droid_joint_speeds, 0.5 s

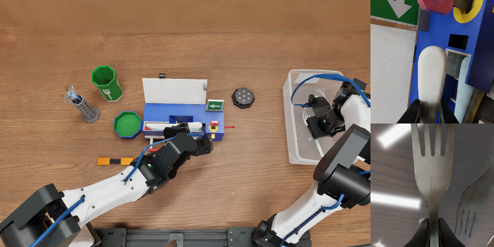R joints -31 118 85 -56 2 -44, 326 -458 29, -2 -3 -100, 22 -98 2, 9. L joints -51 91 45 9 -29 53, 320 -24 113, 79 -24 -56, -59 -11 -80, 18. Camera 53 -32 861, 35 1 -94, -1 -100 -1

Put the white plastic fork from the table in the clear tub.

[0.00, 0.02, -0.04, 0.07, -0.01, 0.00, 0.98, 0.00, 0.00, 0.00, 0.00, 0.00, 0.00, 0.88]
